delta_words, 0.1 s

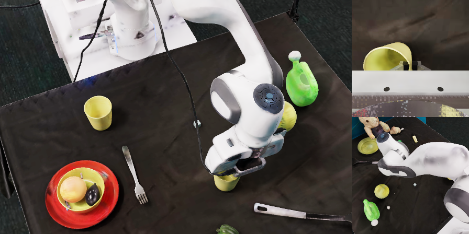R 162 1052 540, -11 99 -5, 91 13 39, 5. Camera 1126, 0 84 55, 100 0 0

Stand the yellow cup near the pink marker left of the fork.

R left 1 up 34 away 3 tipleft 1 close 4
